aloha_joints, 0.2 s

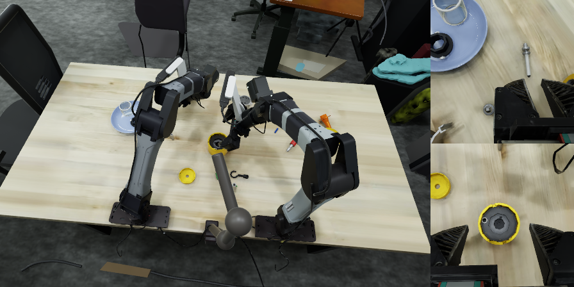R joints 22 92 68 -44 -35 -56, 296 -7 136, 7 65 -76, 100 -8 2, 92. L joints -21 133 105 -54 -49 -80, 492 211 64, 36 68 -64, 89 -46 0, 26. Camera -170 -8 846, 50 3 -87, 9 -100 2
[-0.374, 2.313, 1.833, -0.950, -0.863, -1.391, 0.28, 0.390, 1.609, 1.194, -0.768, -0.612, -0.972, 0.99]

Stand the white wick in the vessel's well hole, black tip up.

[-0.359, 2.359, 1.869, -0.938, -0.875, -1.395, 0.26, 0.390, 1.609, 1.194, -0.768, -0.612, -0.972, 1.00]
